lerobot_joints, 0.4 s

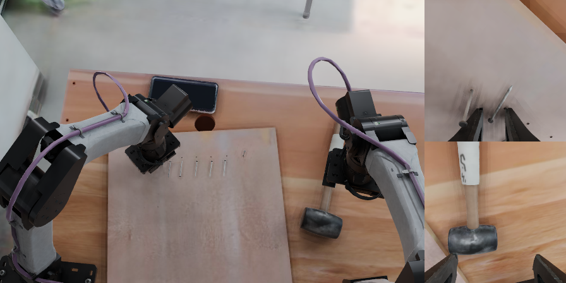R joints 12 83 63 -73 7 22, 226 -284 148, -3 -14 -99, -17 -97 14, 60. L joints -34 113 68 -47 0 -80, 274 123 25, -3 2 -100, 72 -69 -3, 17. Camera -41 -34 1064, 34 3 -94, 9 -100 0
{"right_j1.pos": 11.8, "right_j2.pos": 83.3, "right_j3.pos": 63.2, "right_j4.pos": -73.3, "right_j5.pos": 7.4, "right_j6.pos": 22.2, "right_grip.pos": 67, "left_j1.pos": -34.1, "left_j2.pos": 113.2, "left_j3.pos": 68.4, "left_j4.pos": -47.1, "left_j5.pos": -0.1, "left_j6.pos": -80.4, "left_grip.pos": 19}

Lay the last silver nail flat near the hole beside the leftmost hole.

{"right_j1.pos": 11.8, "right_j2.pos": 83.3, "right_j3.pos": 63.2, "right_j4.pos": -73.3, "right_j5.pos": 7.4, "right_j6.pos": 22.2, "right_grip.pos": 67, "left_j1.pos": -34.1, "left_j2.pos": 115.6, "left_j3.pos": 67.8, "left_j4.pos": -46.1, "left_j5.pos": -0.1, "left_j6.pos": -80.3, "left_grip.pos": 0}
